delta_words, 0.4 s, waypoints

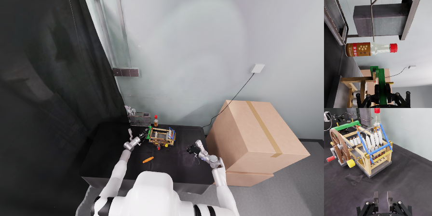R 267 1085 542, -61 42 68, 74 0 67, 17. L -109 1104 730, 67 0 75, 0 -100 0, 14. Camera 1213, 2 73 69, 100 -3 0

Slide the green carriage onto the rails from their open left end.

R right 0 tipaway 0 L right 11 near 2 tipaway 0 close 14
